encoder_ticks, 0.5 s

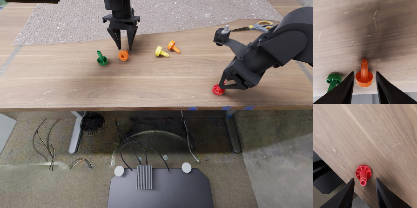R joints -88 54 103 -127 -85 -24 63, 465 -170 52, 19 21 -96, 76 -64 1, 36. L joints 94 -17 -115 64 118 34 -85, 634 134 34, -32 4 -95, -14 -99 0, 36. Torso joints 100. Base. Camera 216 26 356, 50 0 -87, 0 -100 0
1042,2661,3217,605,1085,1778,2759,36,3117,1858,741,2774,3392,2429,1080,36,100,0,0,2048

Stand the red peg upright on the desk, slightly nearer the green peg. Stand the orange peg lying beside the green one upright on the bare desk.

1056,2660,3225,615,1094,1780,2748,35,3105,1858,740,2774,3392,2428,1090,35,100,0,0,2048
